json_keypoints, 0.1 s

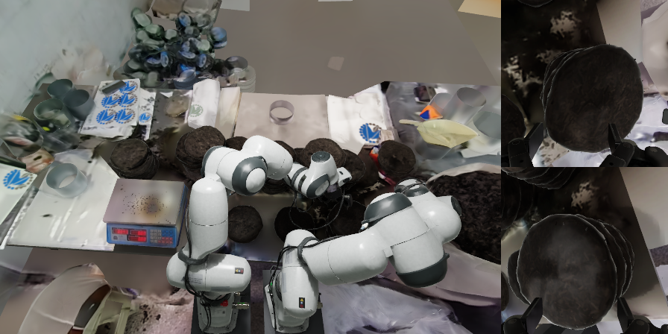R 268 -546 217, 19 41 -89, -38 -81 -45, 83. L 338 -391 226, -18 -40 -90, -38 -82 44, 76. Camera -189 16 1408, 53 -1 -85, -1 -100 0
{"right": {"points": [245.4, -595.9, 323.6, 287.3, -504.7, 239.9, 248.0, -588.2, 193.2]}, "left": {"points": [359.3, -343.5, 334.4, 319.5, -430.4, 247.3, 355.7, -351.6, 205.4]}}

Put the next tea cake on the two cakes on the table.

{"right": {"points": [248.4, -599.7, 322.3, 290.9, -508.2, 239.3, 251.8, -591.3, 192.0]}, "left": {"points": [363.6, -353.1, 325.0, 321.7, -441.5, 240.4, 358.2, -363.9, 196.2]}}
